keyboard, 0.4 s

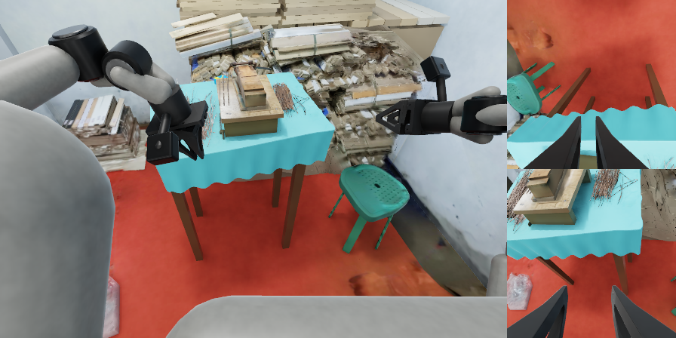R 298 318 476, -46 51 73, 89 26 37, 37. L -111 330 370, 25 97 -1, -97 25 1, 12. Base. Camera 530, 0 71 70, 100 0 0

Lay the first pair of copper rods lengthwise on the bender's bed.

R> x1 B 20 -5 0.5
